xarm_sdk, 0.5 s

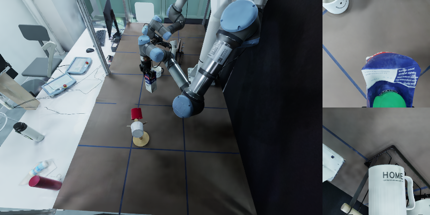R 349 -238 182, -73 -18 -65, 51 -78 -36, 88. L 514 298 246, 0 0 -100, -77 64 0, 60. Camera 377 1132 1020, 2 -57 -82, -100 -4 1
right.set_servo_cartesian([349.3, -237.7, 182.1, -151.4, 41.8, 53.2])
right.set_gripper_position(850)
left.set_servo_cartesian([514.5, 297.6, 245.5, 179.8, 0.0, -129.5])
left.set_gripper_position(579)

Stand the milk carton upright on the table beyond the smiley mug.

right.set_servo_cartesian([349.6, -237.6, 182.3, -151.3, 41.8, 53.3])
left.set_servo_cartesian([579.1, 170.0, 214.0, 179.8, 0.0, -117.5])
left.set_gripper_position(578)
